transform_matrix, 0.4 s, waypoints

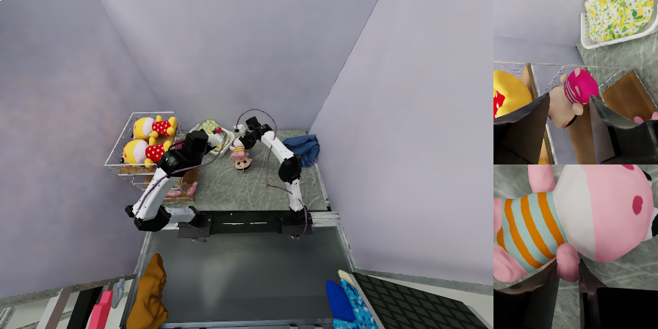R 441 -10 185, 31 49 -81, 86 -50 2, 20. L 276 224 437, 91 4 -42, -34 -51 -79, 46. Camera -174 10 971, 52 -2 -86, -2 -100 1
right matrix: 0.397 0.864 0.310 0.441 0.709 -0.503 0.493 -0.010 0.582 0.024 -0.813 0.185; gripper: 0.020
left matrix: 0.249 -0.337 0.908 0.276 -0.856 -0.515 0.044 0.224 0.453 -0.788 -0.417 0.437; gripper: 0.046

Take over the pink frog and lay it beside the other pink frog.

right matrix: 0.167 0.972 0.168 0.390 0.770 -0.235 0.593 0.025 0.616 0.031 -0.787 0.216; gripper: 0.000
left matrix: 0.114 -0.413 0.903 0.269 -0.958 -0.286 -0.010 0.206 0.262 -0.865 -0.429 0.383; gripper: 0.047
